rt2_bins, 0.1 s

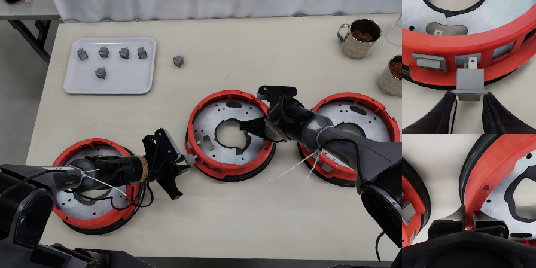R 338 -104 63, 27 -2 -96, 5 100 0, 8. L 251 113 53, 35 -57 -75, -85 -52 0, 24. Camera 0 1 853, 38 8 -92, 6 -100 -7

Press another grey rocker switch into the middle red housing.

0 128 128 128 127 128 128 255 128 128 128 128 128 128 212
